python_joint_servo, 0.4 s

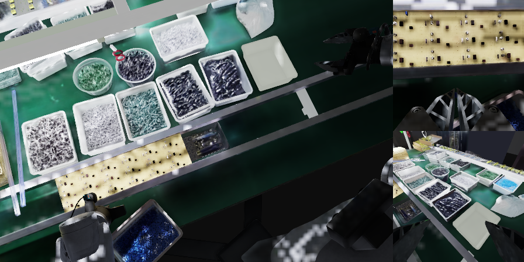R joints 13 33 -12 -120 65 32 32, 361 -392 314, 76 33 -57, 40 -91 1, 78. L joints 11 -11 11 -99 -87 47 2, 430 350 115, 35 -13 -93, -33 -94 0, 2. Camera 167 222 1058, 29 -23 -93, -63 -78 0
right.servo_j([0.225, 0.570, -0.214, -2.086, 1.141, 0.567, 0.560])
right.gripper.move(0.078)
left.servo_j([0.186, -0.198, 0.191, -1.721, -1.511, 0.825, 0.030])
left.gripper.move(0.002)

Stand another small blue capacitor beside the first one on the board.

left.servo_j([0.169, -0.329, 0.179, -1.522, -1.477, 0.817, -0.058])
left.gripper.move(0.000)
